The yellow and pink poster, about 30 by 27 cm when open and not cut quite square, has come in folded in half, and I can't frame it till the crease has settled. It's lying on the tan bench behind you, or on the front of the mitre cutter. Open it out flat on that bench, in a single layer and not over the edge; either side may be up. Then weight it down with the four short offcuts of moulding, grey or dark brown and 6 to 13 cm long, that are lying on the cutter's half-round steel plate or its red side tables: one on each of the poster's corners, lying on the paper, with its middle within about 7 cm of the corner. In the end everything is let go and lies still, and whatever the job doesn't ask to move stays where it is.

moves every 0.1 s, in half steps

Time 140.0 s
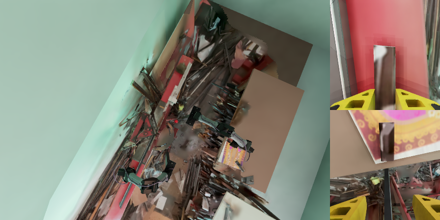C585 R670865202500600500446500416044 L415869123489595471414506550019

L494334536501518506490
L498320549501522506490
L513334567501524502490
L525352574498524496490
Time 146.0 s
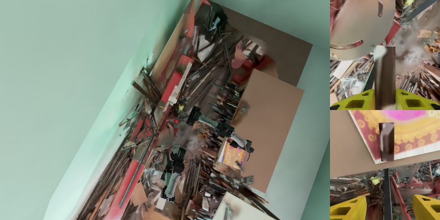C585 R670865202500600500446500416044 L520817188493596525598502520019

L502504504
hold
hold
L503500507503502501490
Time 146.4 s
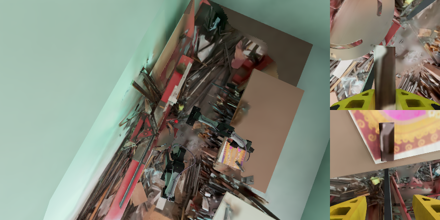C585 R670865202500600500446500416044 L520818188493597525598502519019

L518498516503508501490
L544500533502518499490
L574500550502530499490
L606496568505540497490
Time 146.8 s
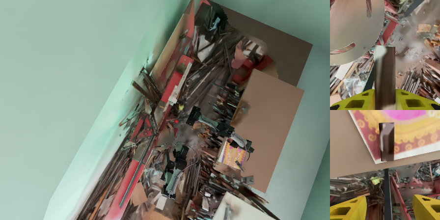C585 R670865202500600500446500416044 L527820192495597523600503509019

L640498574507550497490
L670506574509558496490
L697520564508564494490
L722534548508570494490
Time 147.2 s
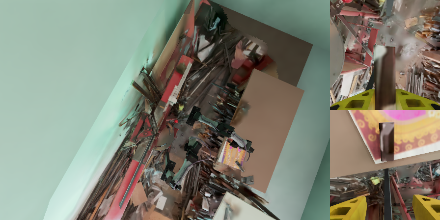C585 R670865202500600500446500416044 L555825203503597524597503477019

L743548525508574494490
L758564496507576492490
L762580466507578492490
L757592433507578490490
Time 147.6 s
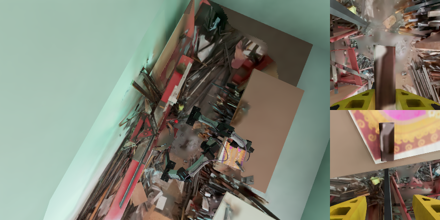C585 R670865202500600500446500416044 L596839201513597521579503439019

L747602404507578490490
L730610379507576490490
L707612361506572489490
L679610352504566489490
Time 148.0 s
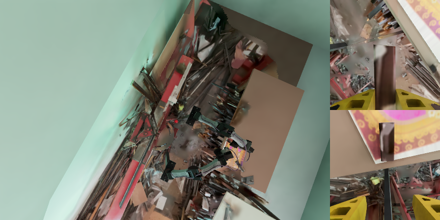C585 R670865202500600500446500416044 L633860179522597514547503412019

L645602352504560489490
L618590364504552489490
L589576382502542490490
L569556411502532490490
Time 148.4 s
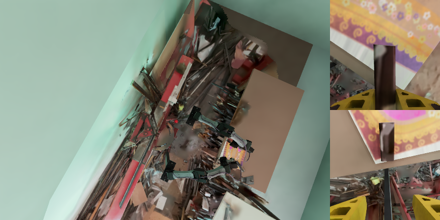C585 R670865202500600500446500416044 L650877155526596508520502402019

L547532445502520490490
L529510478500510491490
L520496500500504491490
L515492509501500493490
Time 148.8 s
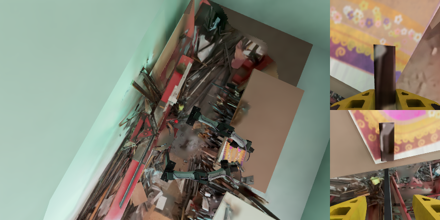C585 R670865202500600500446500416044 L654881149529596506513503401019

L512494508
L508496507
L508496507
L508496507
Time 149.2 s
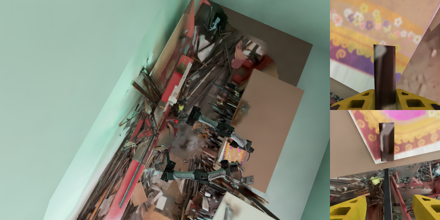C585 R670865202500600500446500416044 L654880149530595506513503401019

L508496507
L505496506
L503500505
L496506502
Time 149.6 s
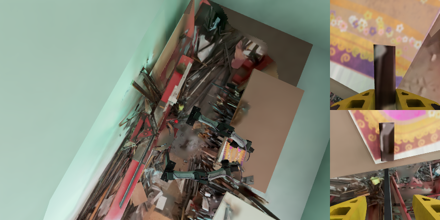C585 R670865202500600500446500416044 L655879150531595507514503401019

L497508499
L497506499
L497504499
hold
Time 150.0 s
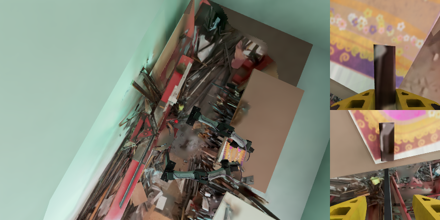C585 R670865202500600500446500416044 L655880150531595507514503401019

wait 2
L503514501
L505526502
L506528504
L504532505
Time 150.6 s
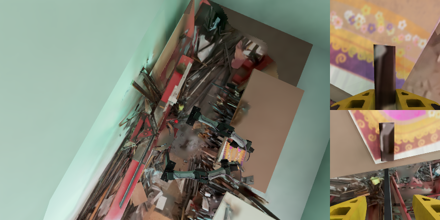C585 R670865202500600500446500416044 L655884150529595507514503401019

L506524504
L509518505
L508518503
L505520502
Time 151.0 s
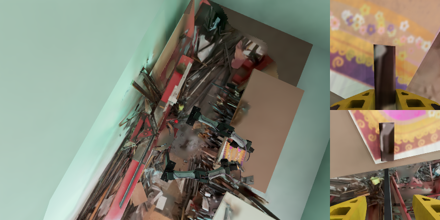C585 R670865202500600500446500416044 L656886150531595507514503401019

L501524502
L499528503
L498528501
L496526502
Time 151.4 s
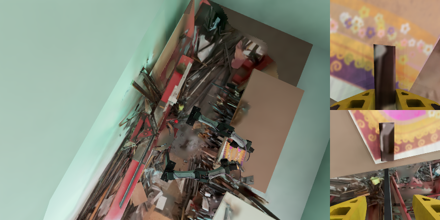C585 R670865202500600500446500416044 L657887150532595507514503401019

L495522503
L495516503
L495516503
L494516501
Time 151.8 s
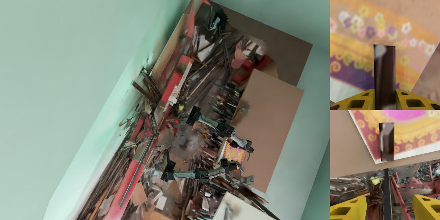C585 R670865202500600500446500416044 L657888150532595507514503401019

L494516501
L496512500
L498504501
hold
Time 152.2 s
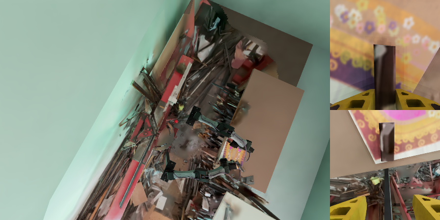C585 R670865202500600500446500416044 L656890150530595507514503401019

hold
L500498500500500500522
L500498500500500500522
L500498500500500500519
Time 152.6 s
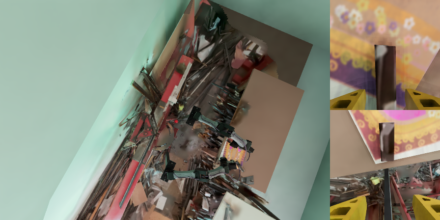C585 R670865202500600500446500416044 L656890150531595507514503401039

hold
hold
hold
hold
L499480498
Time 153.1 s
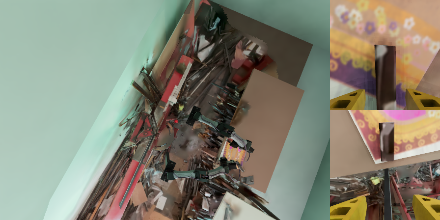C585 R670865202500600500446500416044 L656890150531595507514503401039

L497462499
L488418499
L481372498
L457340493
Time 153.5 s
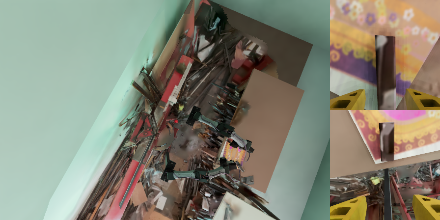C585 R670865202500600500446500416044 L653886150527596506514503401039

L472352495501500493500
L456356491500500491500
L476404496500500491500
L474448496
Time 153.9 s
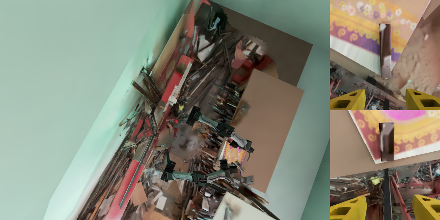C585 R670865202500600500446500416044 L648869149529595506514502401039

L496464500
L497472499
L502466499
L502466499
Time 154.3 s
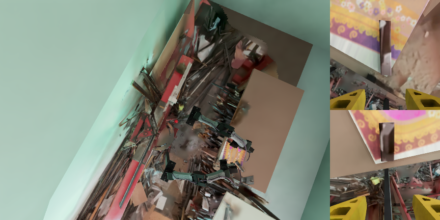C585 R670865202500600500446500416044 L647870149528596506514502401039

L504464500
L504468500
L504480500
L500494500
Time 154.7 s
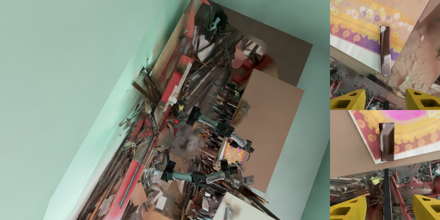C585 R670865202500600500446500416044 L647865149531595506514502401039

hold
L500504500
hold
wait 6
L500504500
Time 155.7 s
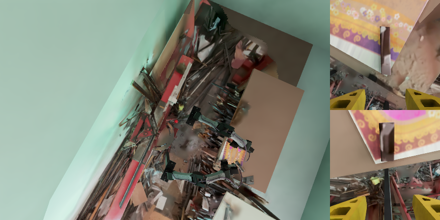C585 R670865202500600500446500416044 L648864149531595506514502401039

L500506500
L499506498
L499506498
L500506500
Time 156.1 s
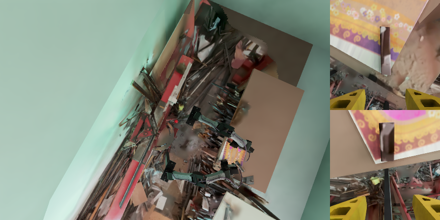C585 R670865202500600500446500416044 L648864149531595506514502401039

L500506500
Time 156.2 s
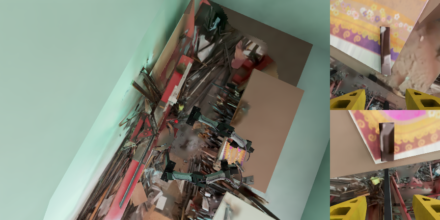C585 R670865202500600500446500416044 L648864149531595506514502401039

done
